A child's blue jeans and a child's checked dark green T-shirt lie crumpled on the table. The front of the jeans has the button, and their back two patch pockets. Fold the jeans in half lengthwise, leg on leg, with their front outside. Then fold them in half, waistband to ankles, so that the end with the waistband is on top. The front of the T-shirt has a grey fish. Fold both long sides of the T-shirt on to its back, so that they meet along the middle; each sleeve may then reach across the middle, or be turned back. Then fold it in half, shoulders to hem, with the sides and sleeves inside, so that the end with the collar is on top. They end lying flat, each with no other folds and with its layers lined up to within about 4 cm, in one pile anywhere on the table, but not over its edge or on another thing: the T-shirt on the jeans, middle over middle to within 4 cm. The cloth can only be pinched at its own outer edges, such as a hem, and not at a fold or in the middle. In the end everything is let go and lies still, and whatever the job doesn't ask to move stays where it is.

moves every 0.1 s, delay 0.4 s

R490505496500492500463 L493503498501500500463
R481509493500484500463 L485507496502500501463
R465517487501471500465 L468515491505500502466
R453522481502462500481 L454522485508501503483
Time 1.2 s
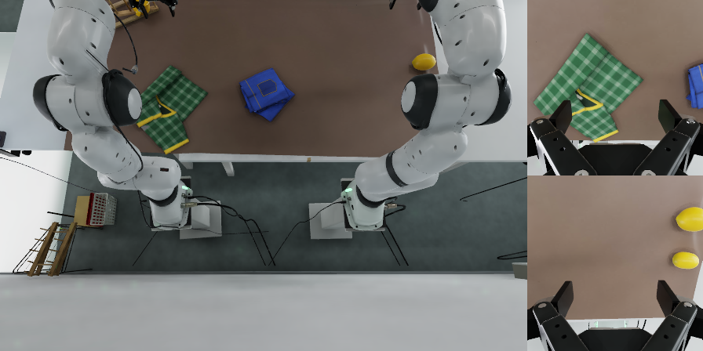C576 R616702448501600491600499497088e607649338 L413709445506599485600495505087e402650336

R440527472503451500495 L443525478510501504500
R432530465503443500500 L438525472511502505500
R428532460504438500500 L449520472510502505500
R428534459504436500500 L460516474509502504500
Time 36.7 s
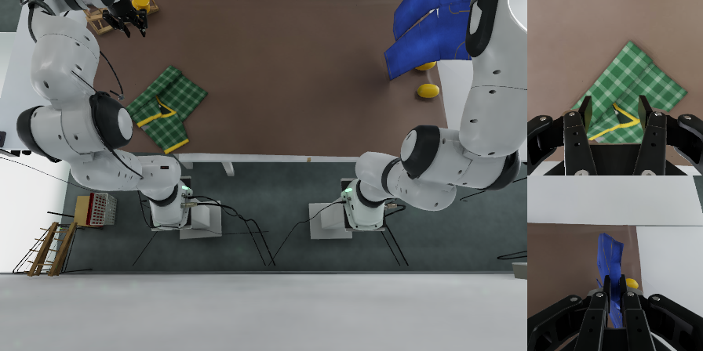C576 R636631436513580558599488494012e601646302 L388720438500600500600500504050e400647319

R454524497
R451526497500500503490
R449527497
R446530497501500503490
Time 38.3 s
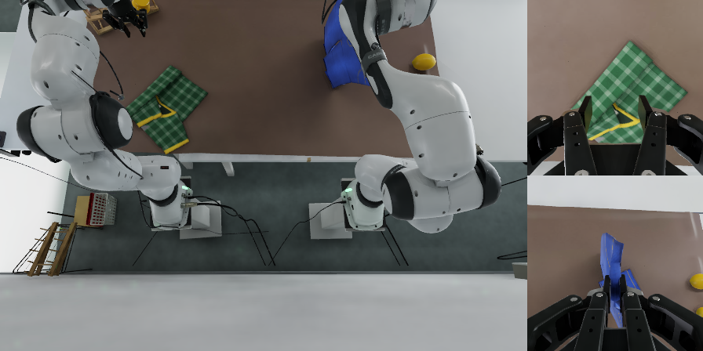C576 R570670437507581559600493498012e592651287 L388720438500600500600500504050e400647319

R414562505497498504490
R416564509496498503490
R417565512495498503490
R416565513494497503490
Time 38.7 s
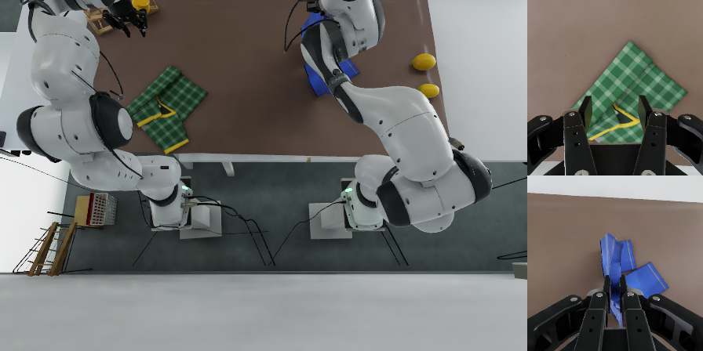C576 R545689434505580559600494499012e588652287 L388720438501600500600500504050e400647319

R417562513493496503490
R435538514493497505490
R443522512490496507490
R452513516490497507490
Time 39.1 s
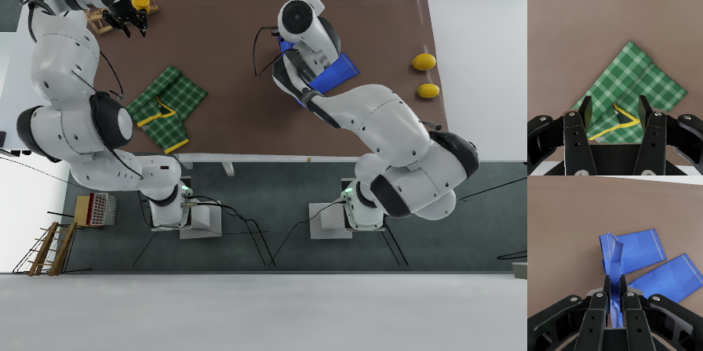C576 R521711432505581558600492502012e584651296 L388720438501600500600500504050e400647319

R441525514486496506490
R449522513485498508490e531528625
R439548511478495503490e500551628
R431568510474493496490
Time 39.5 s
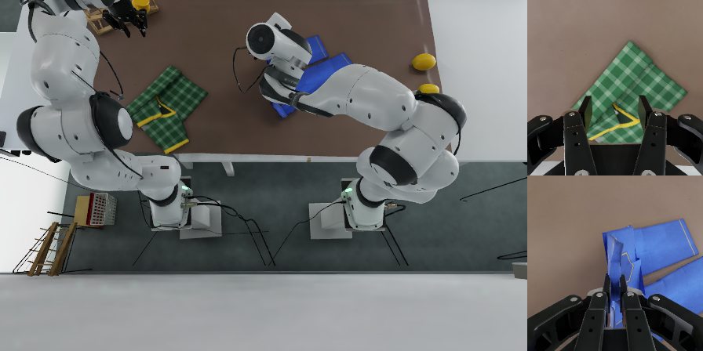C576 R504729432507582557599487507012e585649317 L388720438501600500600500504050e400647319

R427572509472491491490
R427573510470490488490
R437565514471491487490
R447558517473493487490
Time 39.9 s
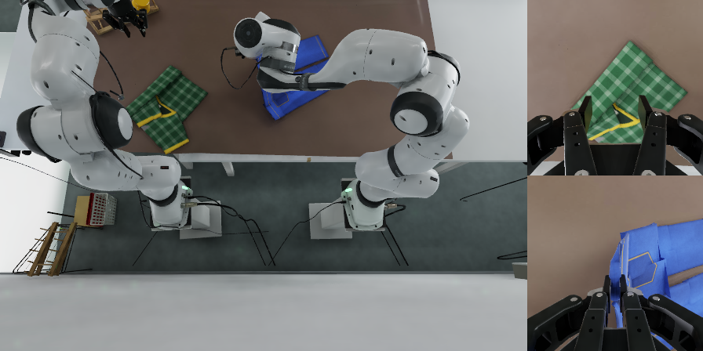C576 R491736433502587549598490515012e592654346 L388720438501600500600500504050e400647319

R461546518478495489490
R472536517481497491490
R486525515487500494490
R496517514491502496490
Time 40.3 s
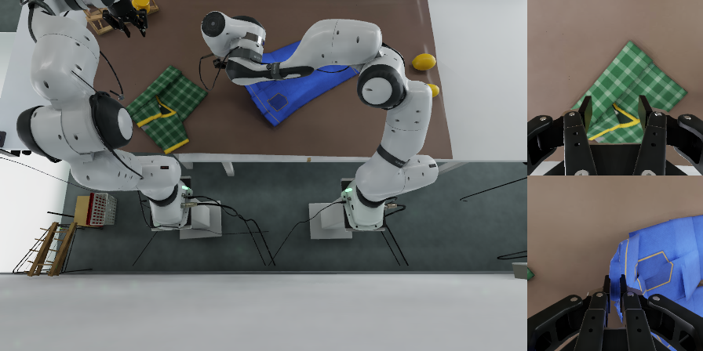C576 R470754430507596527594484530012e576674368 L388720438501600500600500504050e400647319

R503512513494503498490
R508508512496502498490
R510508511497502497490
R510509509497502497490
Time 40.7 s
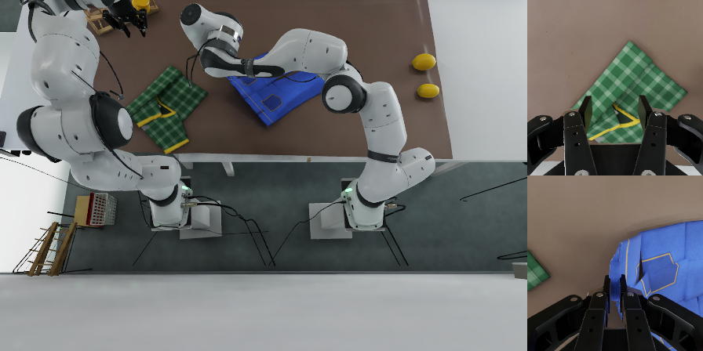C576 R460762432513598514591482538012e559693371 L388720438501600500600500504050e400647319

R507508509497502498490
R503504510
R501499510
R500494508
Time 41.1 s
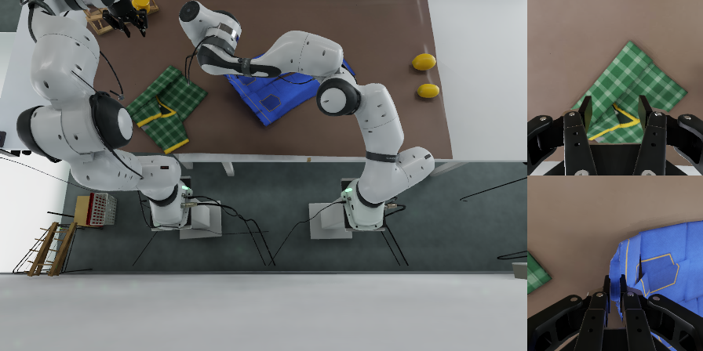C576 R460763433514598511591482538012e556697370 L388720438501600500600500504050e400647319

R500493505
R500494502
R500497500
hold
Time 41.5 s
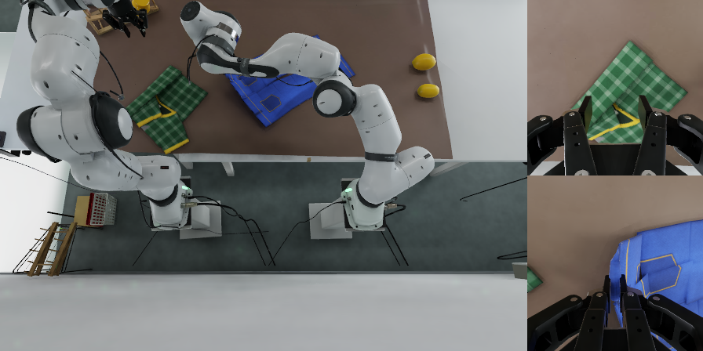C576 R461766434516598508591482537012e554700370 L388720438501600500600500504050e400647319

hold
hold
R502499500
R502499500
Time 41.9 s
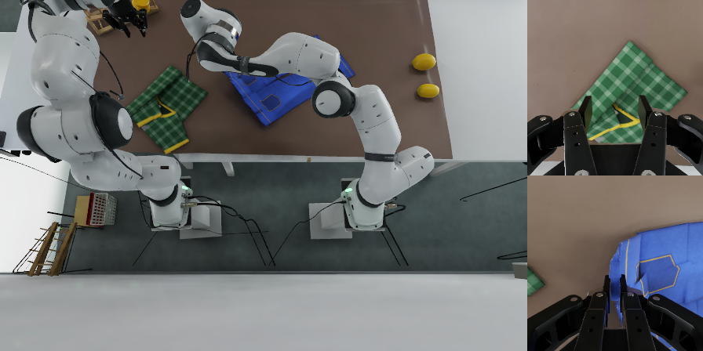C576 R461765435515598509591483537012e553701370 L388720438501600500600500504050e400647319

R502499500
R502499500
R502499500
R502499500
R502499500
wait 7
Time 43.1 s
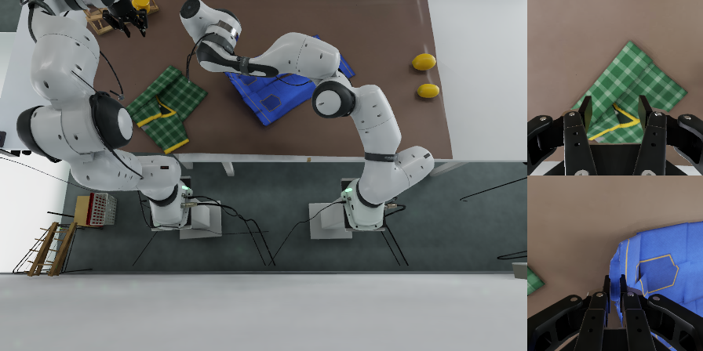C576 R461765435516598509591482537012e554700370 L388720438501600500600499504050e400647319

hold
R498500499
R498500499
R498499499500501501539
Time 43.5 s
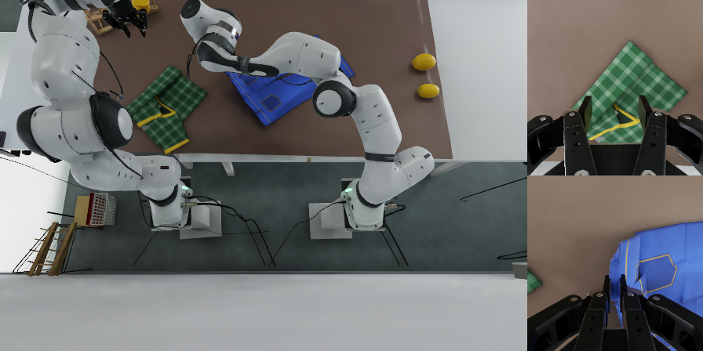C576 R462765435516598509591481537012e554700370 L388720438501600500600499504050e400647319

R497498499500501501539
R497495499500501501539
R497493498500501501527
R497480498499501503516
R496468497498501504500
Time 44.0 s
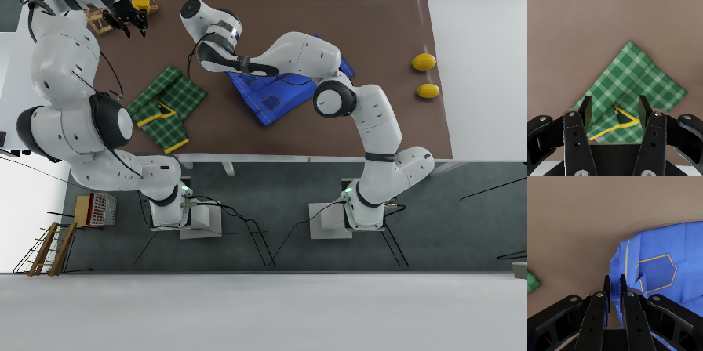C576 R462765435516598509591481537017e554700370 L388720438501600500600499504050e400647319

R517466509497511506500 L508504501500503500500
R538469520496520506500 L515508502500506500500
R561483531495530506500 L533517504500513500500
R576496537495535505500 L549524506501518500500
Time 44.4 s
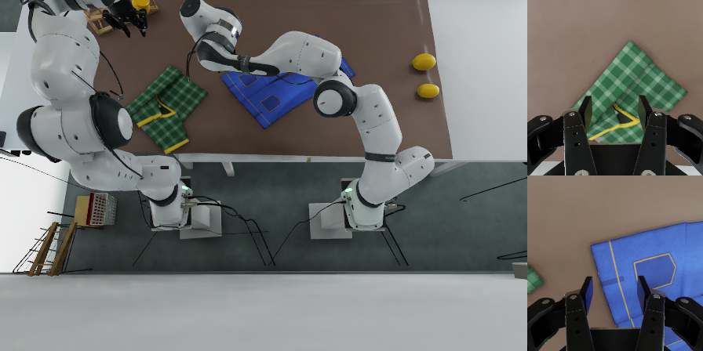C576 R461762435515598510591482537050e555698370 L388720438501600500600499504050e400647319

R580506538496538505500 L565533509501524500500
R579510537497539504500 L574538510501528500500
R576510534498539504500e554471507 L579542511500530500500
R572508534499539504500e547473501 L580544513500531500500
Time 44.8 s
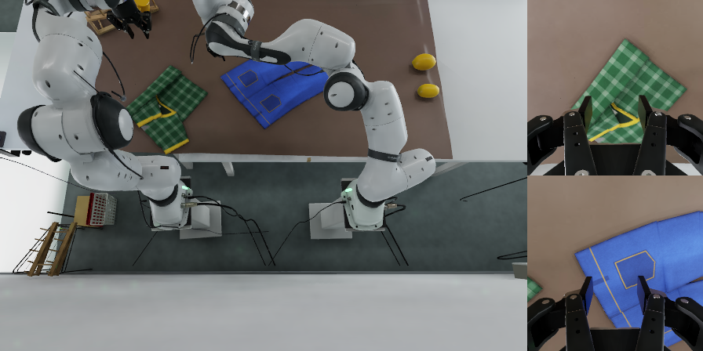C576 R472753443511599507597488519050e563692373 L393722438500600499600500496050e401647319

R572506536500540504500 L579545515500531500500
R573504537501540503500 L579545516500531499500
R572504538501540504500 L579545517499531499500
R572504539501540504500 L580545517499531499500
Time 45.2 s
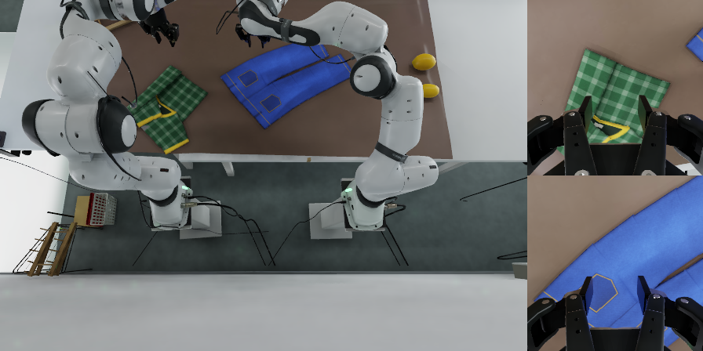C576 R497755457508600500598492480050e582685380 L414732439499600500595501469050e402647320

R570504540502539505500 L579544518499531499500
R568503541502539505500 L578542519499530499500
R559506537502535504500e517495498 L564542519500525500500
R551509532502532504500e512498500 L551542519500520501500
